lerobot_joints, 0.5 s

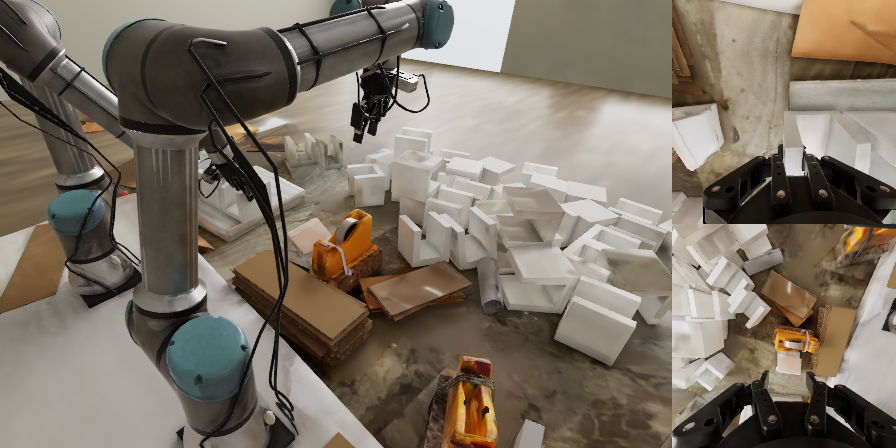R joints 90 -78 72 -83 -79 -100, 568 -116 422, -3 20 -98, -98 -17 0, 62. L joints 66 -89 140 -161 -80 -25, 468 293 139, 37 2 -93, -6 100 0, 27. Camera -148 -710 754, 61 59 -54, 70 -72 0
{"right_j1.pos": 90.3, "right_j2.pos": -78.2, "right_j3.pos": 72.5, "right_j4.pos": -82.6, "right_j5.pos": -78.7, "right_j6.pos": -99.6, "right_grip.pos": 71, "left_j1.pos": 66.3, "left_j2.pos": -89.3, "left_j3.pos": 140.5, "left_j4.pos": -160.8, "left_j5.pos": -80.2, "left_j6.pos": -25.1, "left_grip.pos": 31}

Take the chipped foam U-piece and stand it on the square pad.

{"right_j1.pos": 90.3, "right_j2.pos": -78.2, "right_j3.pos": 72.5, "right_j4.pos": -82.6, "right_j5.pos": -78.6, "right_j6.pos": -99.6, "right_grip.pos": 72, "left_j1.pos": 65.2, "left_j2.pos": -99.5, "left_j3.pos": 138.1, "left_j4.pos": -148.2, "left_j5.pos": -80.2, "left_j6.pos": -26.3, "left_grip.pos": 72}
